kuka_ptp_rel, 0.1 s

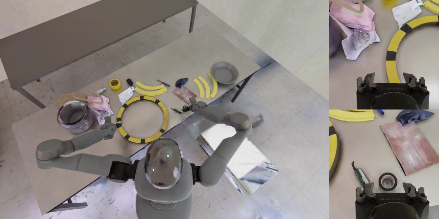R joints 21 54 -94 81 106 -24 11, 618 -155 42, 43 25 -87, 50 -87 0, 71. L joints 75 14 0 -124 -124 7 -39, 390 423 113, 48 14 -87, 26 -96 -1, 71. Camera -115 -12 1431, 45 3 -89, 6 -100 0

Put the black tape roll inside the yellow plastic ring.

R: PTP_REL {A1 -0.14, A2 0.28, A3 -0.21, A4 -0.42, A5 0.05, A6 0.29, A7 -0.12}
R: GRIP(71.9)
L: GRIP(72.1)
